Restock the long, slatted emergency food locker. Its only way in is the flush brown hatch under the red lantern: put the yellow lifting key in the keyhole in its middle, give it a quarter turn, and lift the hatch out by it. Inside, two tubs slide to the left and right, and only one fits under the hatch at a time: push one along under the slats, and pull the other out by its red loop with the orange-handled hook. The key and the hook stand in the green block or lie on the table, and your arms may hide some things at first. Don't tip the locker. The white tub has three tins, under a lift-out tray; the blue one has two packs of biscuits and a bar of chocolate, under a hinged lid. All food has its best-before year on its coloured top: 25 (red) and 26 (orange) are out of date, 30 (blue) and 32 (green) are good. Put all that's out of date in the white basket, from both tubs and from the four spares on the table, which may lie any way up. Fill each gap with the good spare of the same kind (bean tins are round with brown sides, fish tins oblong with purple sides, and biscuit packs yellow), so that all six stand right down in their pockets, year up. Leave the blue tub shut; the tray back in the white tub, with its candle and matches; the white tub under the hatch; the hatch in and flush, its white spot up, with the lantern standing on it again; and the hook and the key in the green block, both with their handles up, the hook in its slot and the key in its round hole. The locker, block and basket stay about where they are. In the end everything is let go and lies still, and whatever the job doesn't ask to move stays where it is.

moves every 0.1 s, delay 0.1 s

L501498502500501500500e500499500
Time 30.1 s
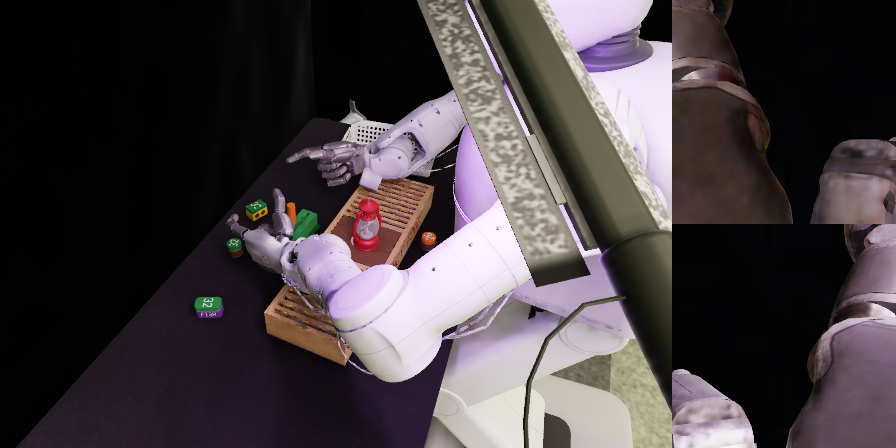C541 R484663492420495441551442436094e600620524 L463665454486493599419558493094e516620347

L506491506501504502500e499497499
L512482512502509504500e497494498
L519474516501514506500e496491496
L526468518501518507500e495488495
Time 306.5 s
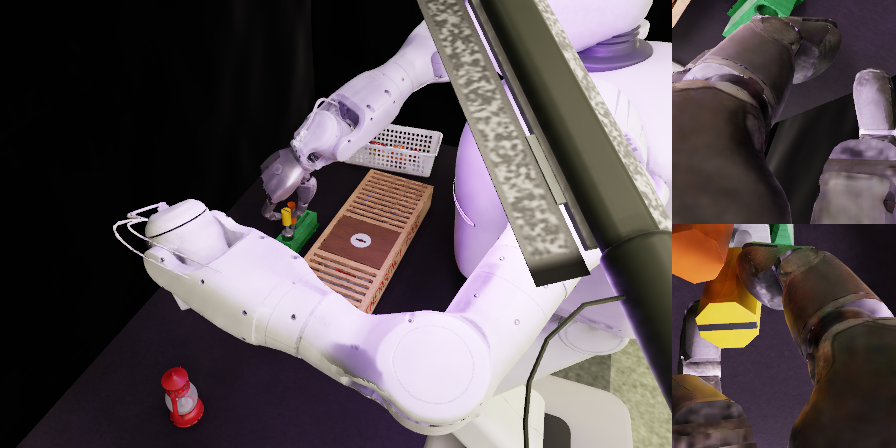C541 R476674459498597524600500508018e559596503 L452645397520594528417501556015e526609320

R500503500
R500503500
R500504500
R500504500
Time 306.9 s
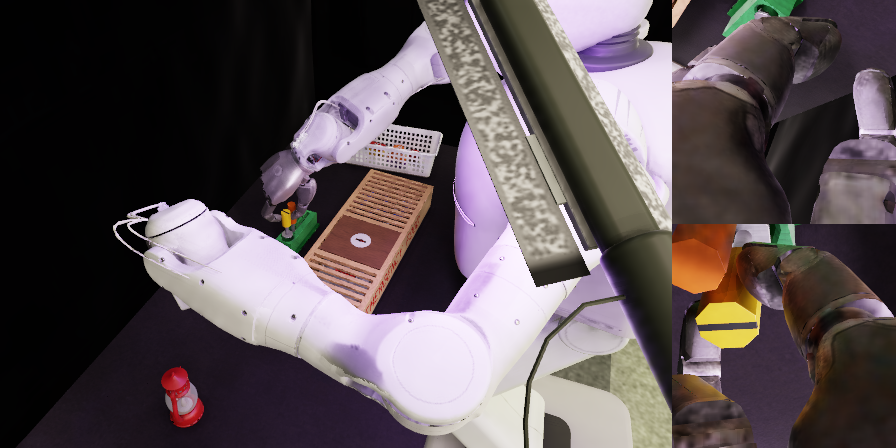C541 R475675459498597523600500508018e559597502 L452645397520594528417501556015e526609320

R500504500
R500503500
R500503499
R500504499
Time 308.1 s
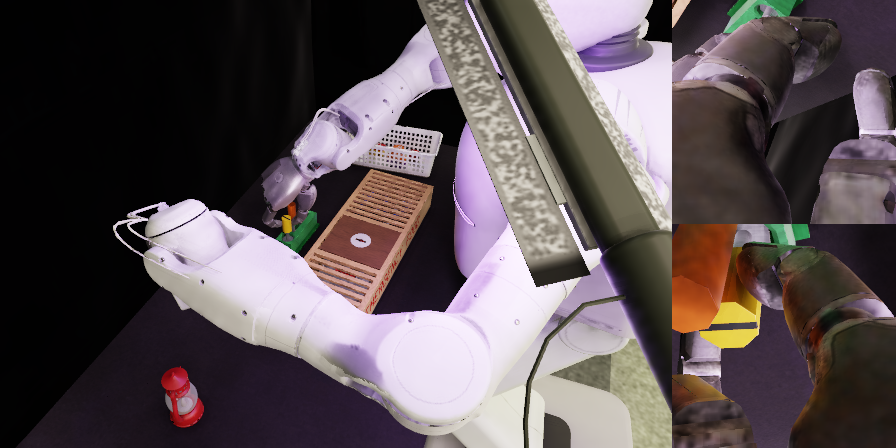C541 R475679459498597523600500508018e559599501 L452645397520594528417501556015e526609320

R500503500
R500504500
R500504500
R500504500
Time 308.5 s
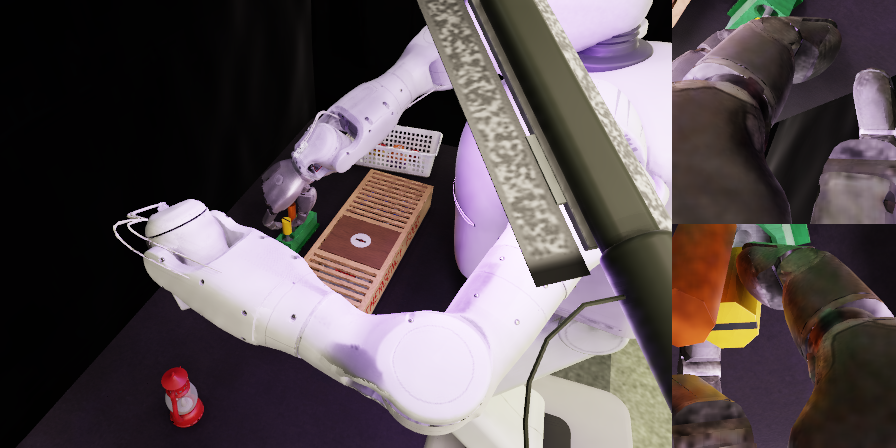C541 R475681459498597523600500508018e559600501 L452645397520594528417501556015e526609320

R500503499
hold
hold
hold
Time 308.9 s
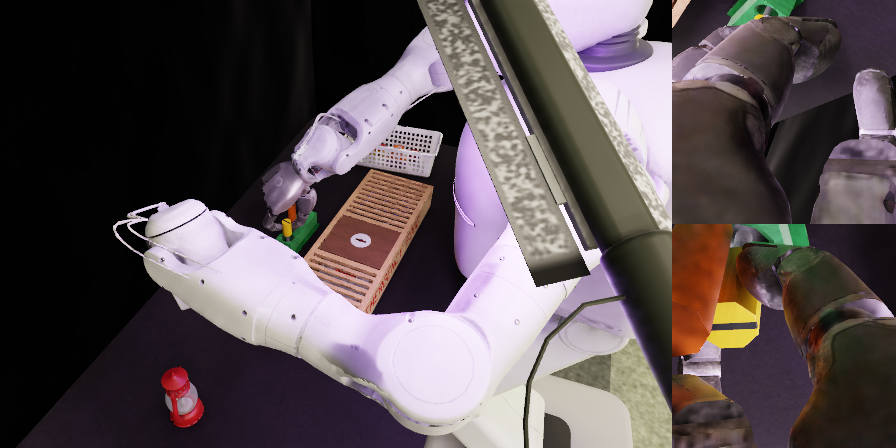C541 R475681459498597523600500508018e559600501 L452645397520594528417501556015e526609320

hold
R500501500500500500514
R500500500500500500508
R500500500500500500506
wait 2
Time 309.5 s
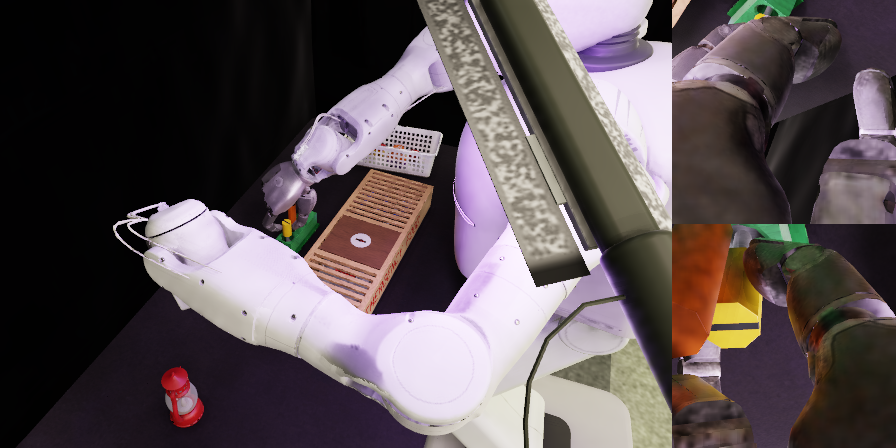C541 R475682459498597523600500508022e559600501 L452645397520594528417501556015e526609320

hold
R500500500500500500522
R500500500500500500522
R500500500500500500512
hold
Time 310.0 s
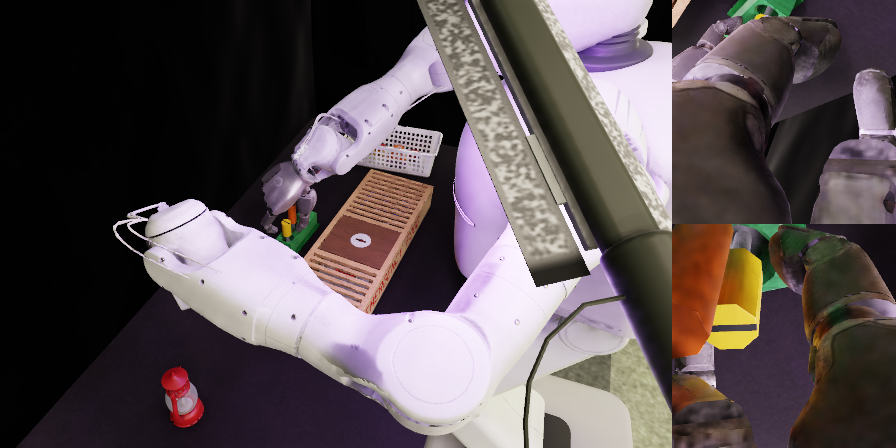C541 R475682459498597523600500508041e559600501 L452645397520594528417501556015e526609320

hold
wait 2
R500492500
R500485500
R500481501
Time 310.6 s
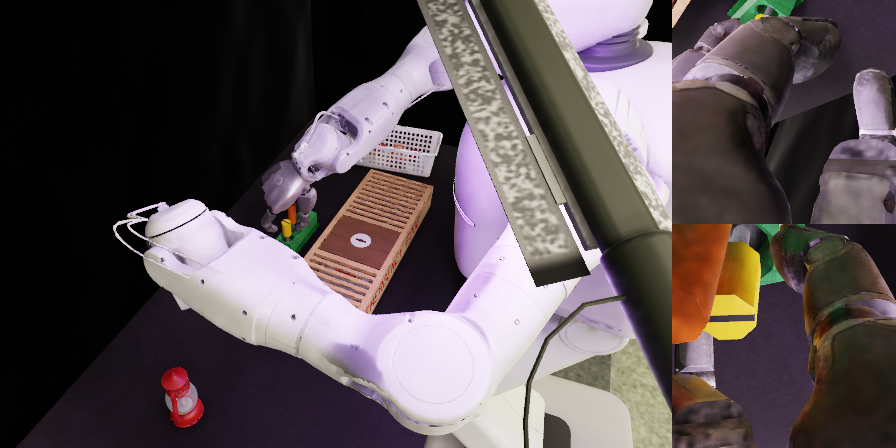C541 R475679459498597523600500509042e559598502 L452645397520594528417501556015e526609320

R501480502
R506477508
R510474513
R510477514
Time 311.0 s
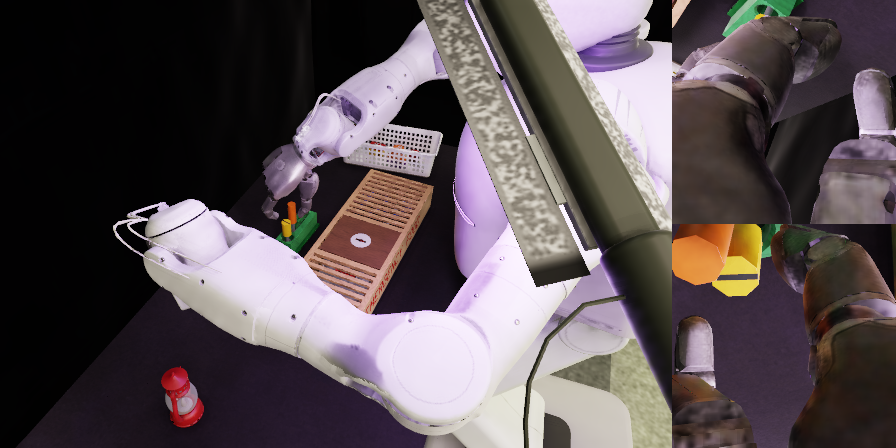C541 R478669461498597523600500509042e561594506 L452645397520594528417501556015e526609320

R509481512
R505490507
R501497503
hold
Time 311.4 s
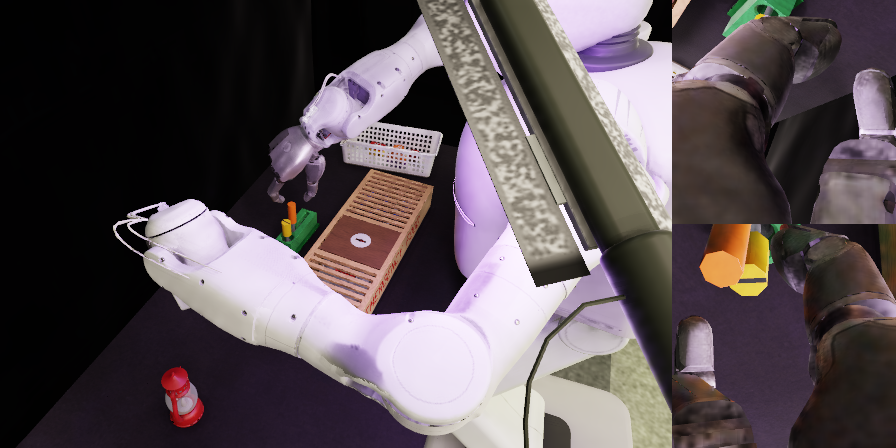C541 R480664464498597523600500509042e565590511 L452645397520594528417501556015e526609320

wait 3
R500500512501501500500e503499504
R503500543503504500500e515498517
R510500577505507501500e529496530
R519499596506508501500e541495537
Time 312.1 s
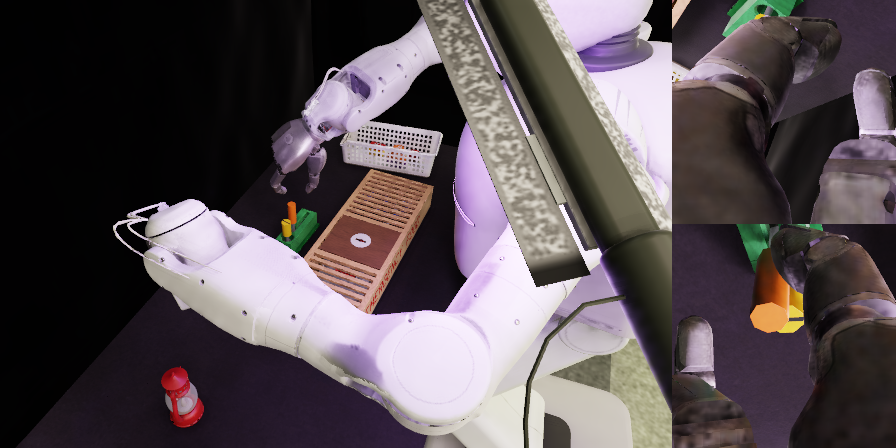C541 R482664482499596527600501503042e571589517 L452645397520594528417501556015e526609320

R526499597506508500500e545495534
R528499582505507499500e540496527
R521499551503505500500e527497516
R509500519e511499506
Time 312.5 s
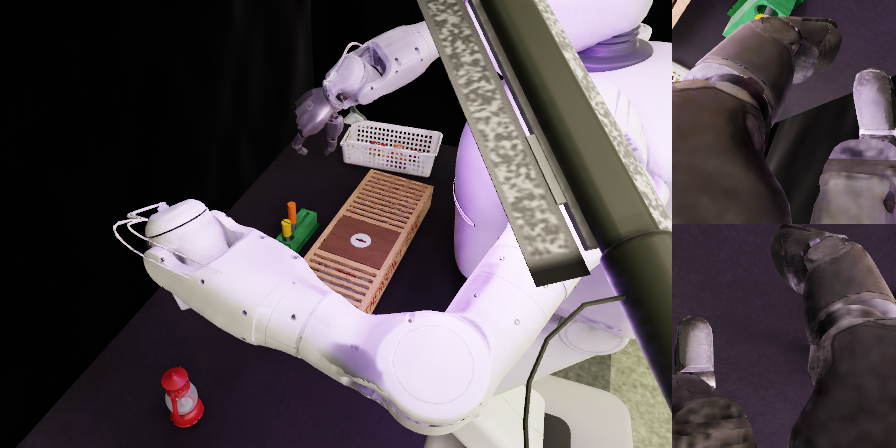C541 R493664515502594534600500493042e585588527 L452645397520594528417501556015e526609320

R501500503
hold
hold
hold
L500499500500500500540
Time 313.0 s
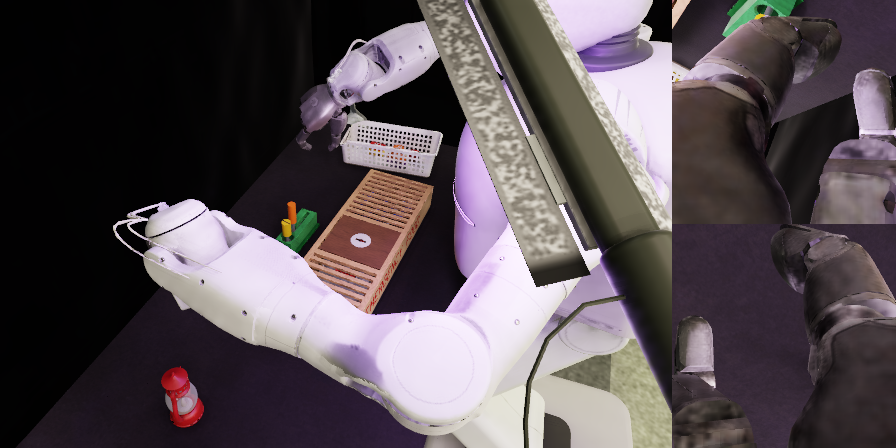C541 R493664515502594534600501493042e587587529 L452645397520594528417501556015e525609320

L500498500500500500540
L500499500500500500530
L500499500500500500512
L500500500500500500505
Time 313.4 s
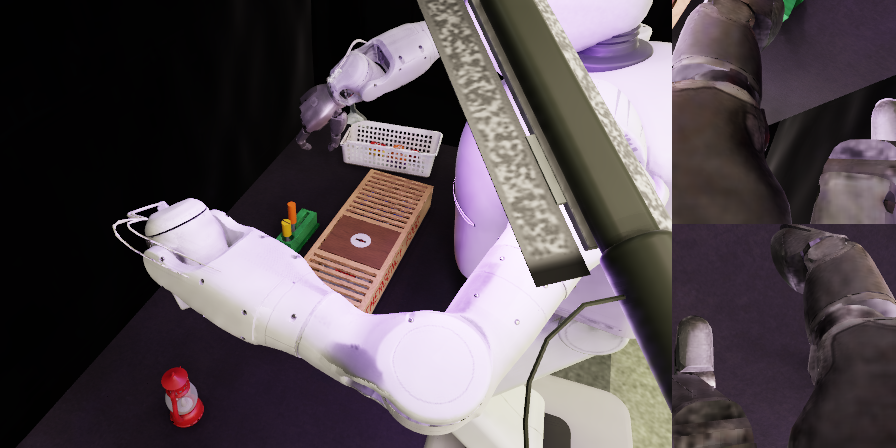C541 R493664515502594534600501493042e587587529 L452644397520594528417501556062e525608320

hold
hold
L493507489498499501500e500497498
L478524461493495504500e502489493
L465540425487490508500e505481486
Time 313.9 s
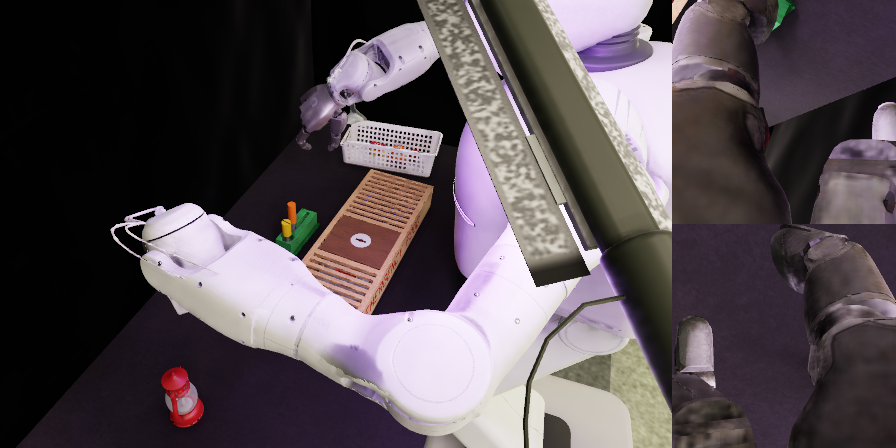C541 R493664515502594534600501493042e587587529 L448649390517595525415501553062e526606318

L464543399483489510500e508478483
L473534396483491509500e509480485
L486519426488494506500e507487490
L495506470495497502500e503495496
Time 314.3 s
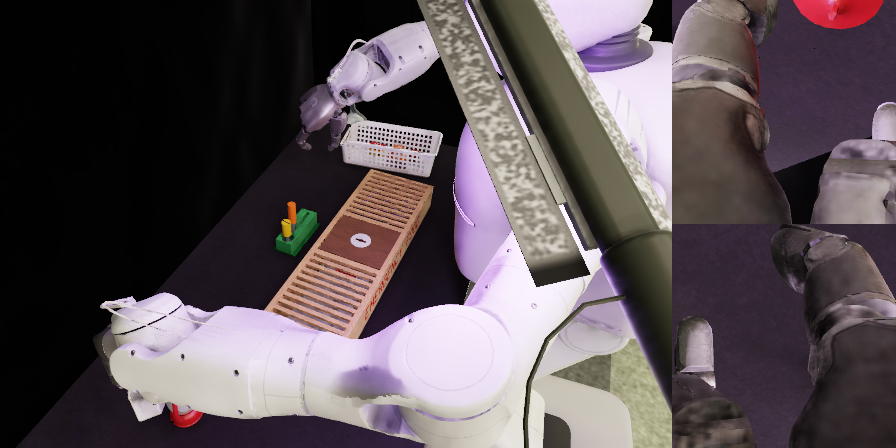C541 R493664515502594534600501493042e587587529 L436663351502600504409500541062e528600314

L499501495
hold
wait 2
L503514508e500504502
L508537522500499500500e499513505
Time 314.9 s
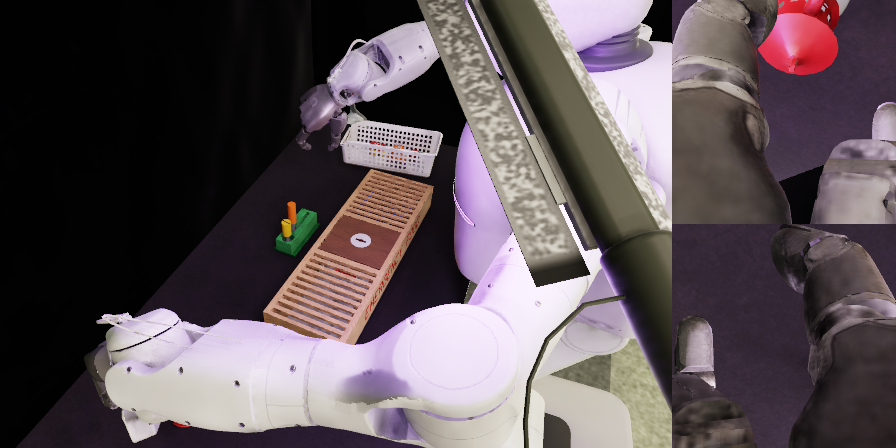C541 R493664515502594534600501493042e587587529 L436665351502600503408500540062e529600313

L511542525500498500500e499515506
L507522513e500508503
L501504503
L500500501
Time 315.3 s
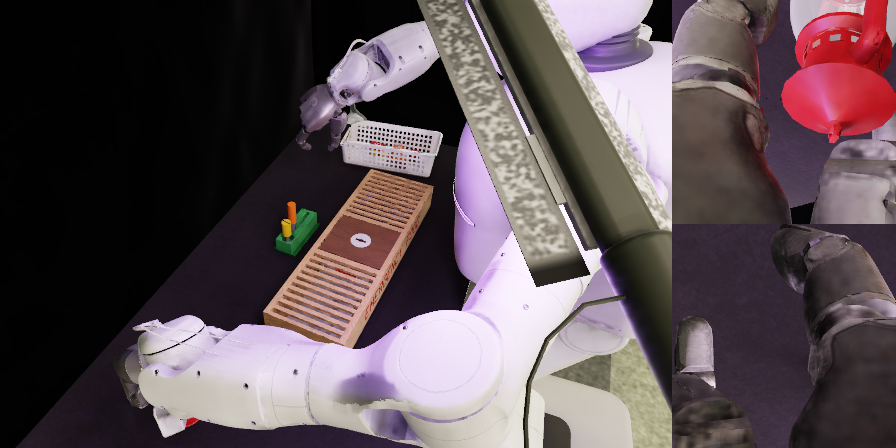C541 R493664515502594534600501493042e587587529 L439676357502600503408501539062e529603315

hold
hold
hold
hold
L499500500500500500480
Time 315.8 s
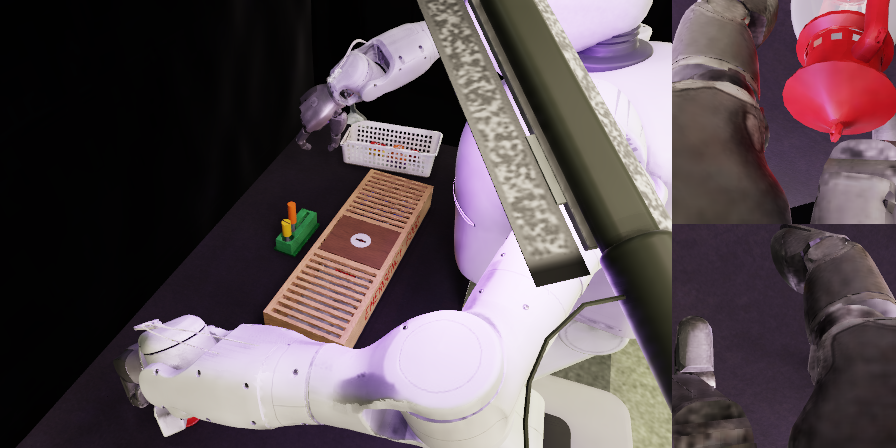C541 R493664515502594534600501493042e587587529 L439676357502600503408501539062e529603315

L500500500500500500480
L500500500500501500492
hold
hold
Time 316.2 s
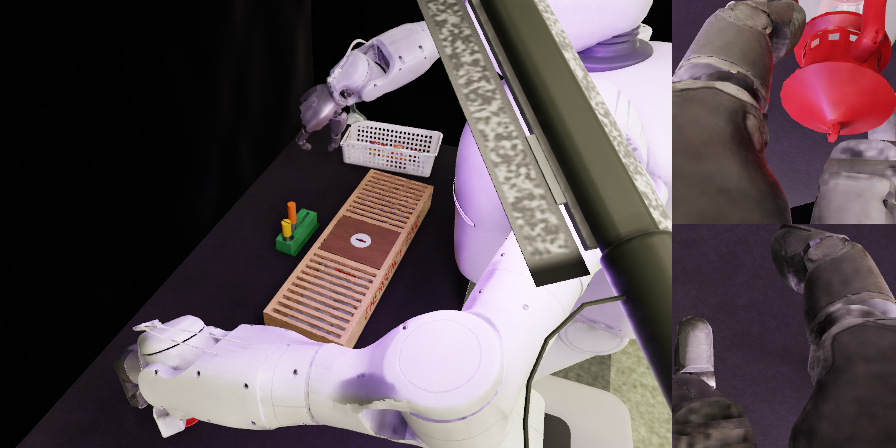C541 R493664515502594534600501493042e587587529 L439676357502600503408500539043e528603315

hold
hold
L500500500500500500471
L500500500500500500471
L500500500500500500483
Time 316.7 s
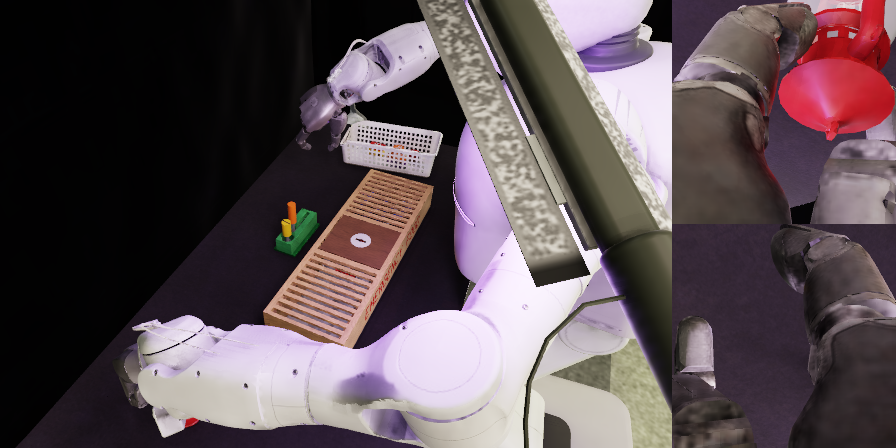C541 R493664515502594534600501493042e587587529 L439676357502600503408501539034e529603315

L500500500500500500483
L500500500500500500483
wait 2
L500491500
L500483500
L500481499
L500483500
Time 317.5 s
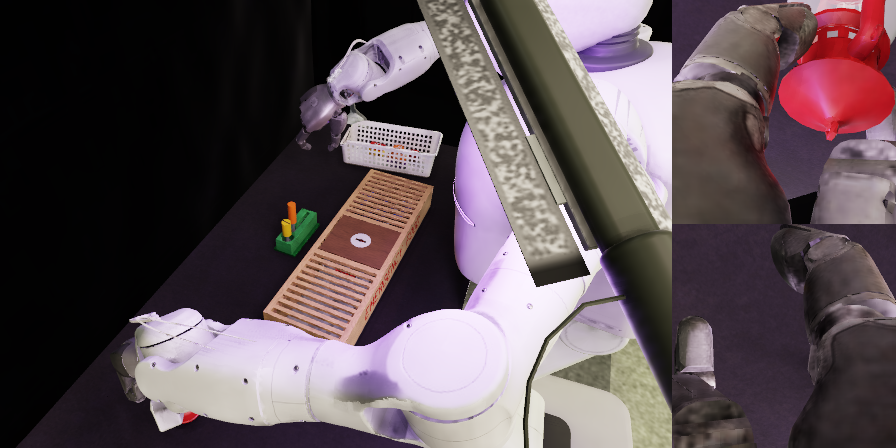C541 R493664515502594534600501493042e587587529 L439671357502600503408500539034e529601314

L500491500
L500497500
hold
hold
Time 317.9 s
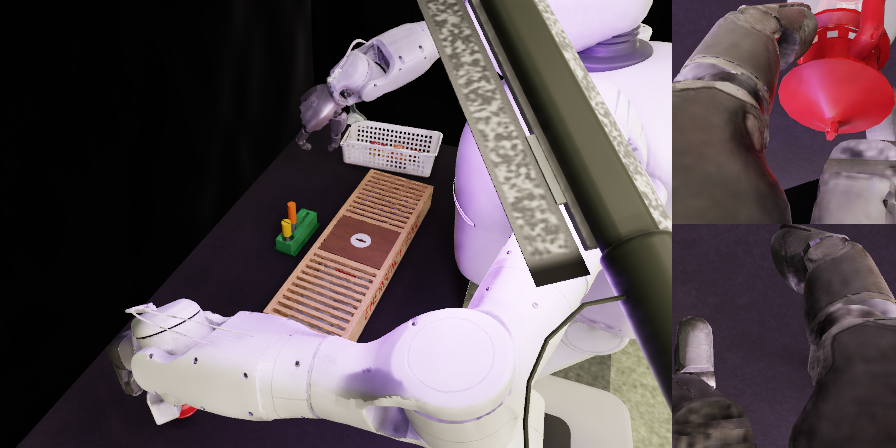C541 R493664515502594534600501493042e587587529 L439668358502600503408500539034e528600314

L505497519502504499490e497501502
L518486569504515497490e489503511
L540470620506529496490e478503522
L562455641505539498490e472499530
L576449626501540500490e471493532
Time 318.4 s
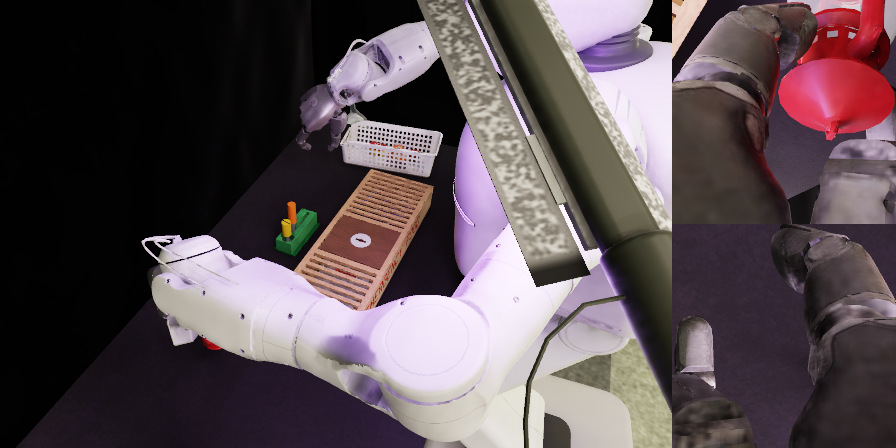C541 R493664515502594534600501493042e587587529 L455657400509599508429501571034e522600320

L574455593498534502490e475489529
L551471552498522502490e485491519
L521489519499509501490e494496508
L503498503
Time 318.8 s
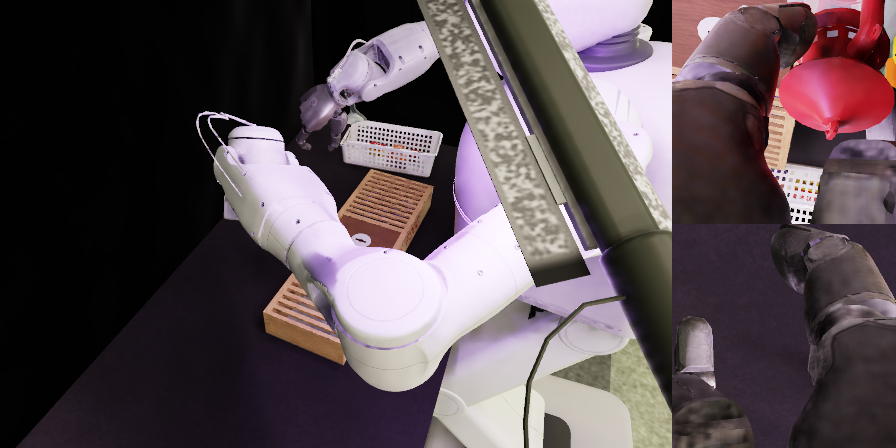C541 R493664515502594534600501493042e587587529 L477644426508600503457501590034e515598329

hold
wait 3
L523509517499506501490e496503507
L576525550497518503490e489510524
L620531565498528505490e485515537
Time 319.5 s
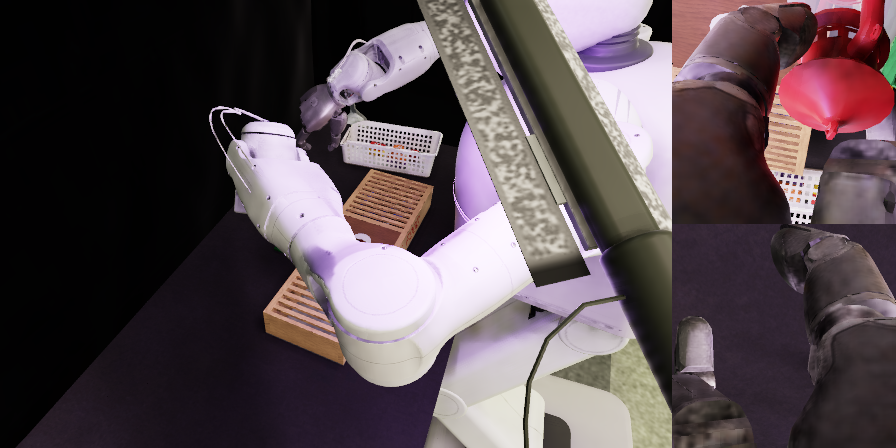C541 R493664515502594534600501493042e587587529 L491649435506600499468502595034e513599333

L604521545500524504490e489513532
L546507516501510501490e496506514
L508501503
hold
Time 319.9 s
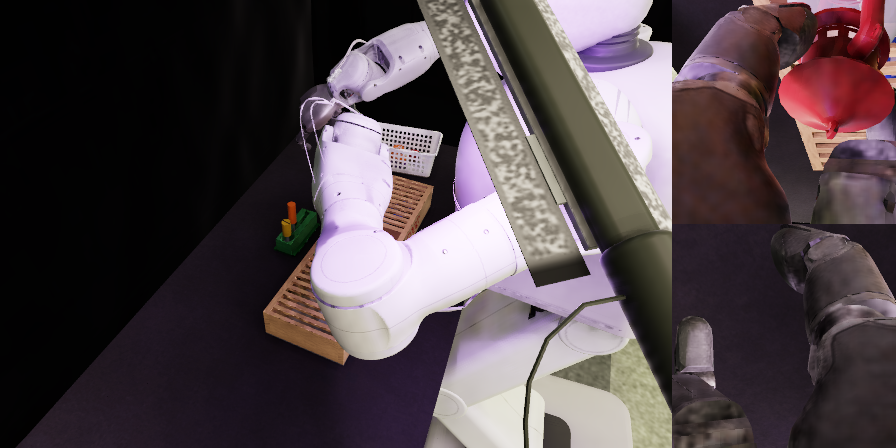C541 R493664515502594534600501493042e587587529 L517654446503600499488502599034e510603342

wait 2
L500504500e500501500
L500513500e501504501
L500516500e501505502
L500508500e500503502
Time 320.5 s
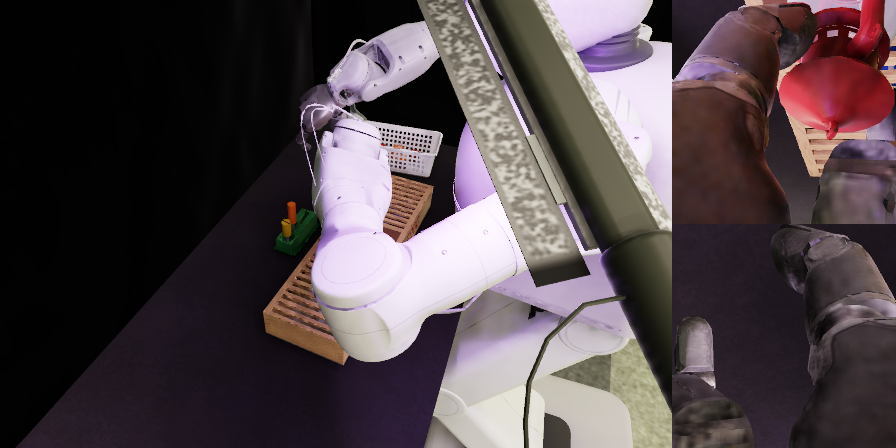C541 R493664515502594534600501493042e587587529 L517658446503600499488501599034e510603342

hold
hold
hold
hold
L500500500500501501530
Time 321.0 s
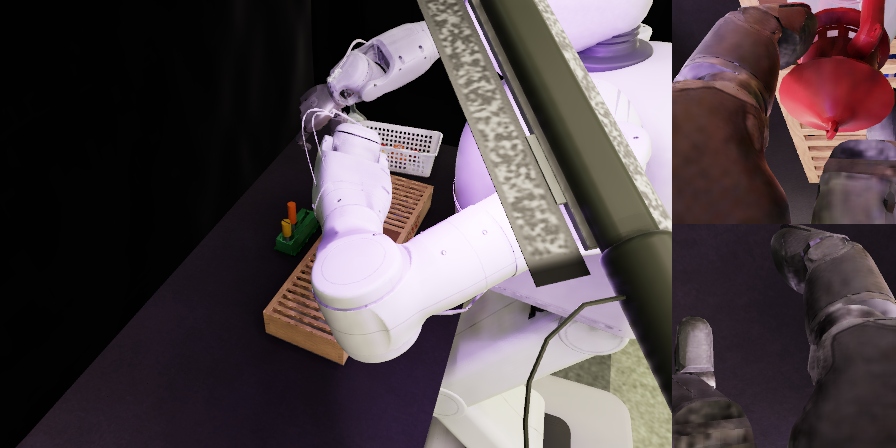C541 R493664515502594534600501493042e587587529 L517659446503600499488501599034e510604342

L500500500500501501530
L501500500500500500520
hold
hold
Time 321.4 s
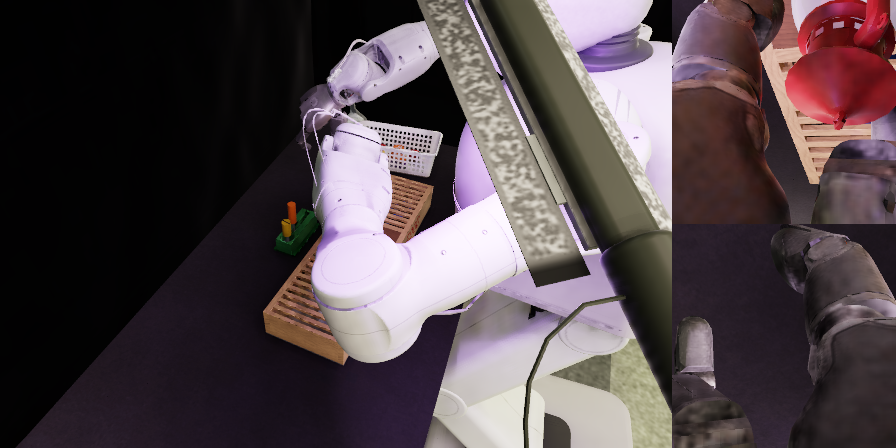C541 R493664515502594534600501493042e587587529 L517659446502600499488501599058e510603342

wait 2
L500485500
L500470500
L499468500
L500472500
